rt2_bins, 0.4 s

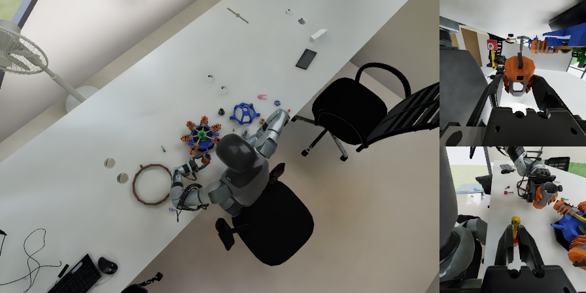R 106 -27 92, 13 94 -32, 99 -13 1, 6. L 193 55 99, -22 -96 -15, 97 -22 0, 44. Camera -76 196 1235, 23 -20 -95, -68 -74 -1

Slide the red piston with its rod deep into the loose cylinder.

0 137 133 168 140 126 125 255 128 128 128 128 128 128 255
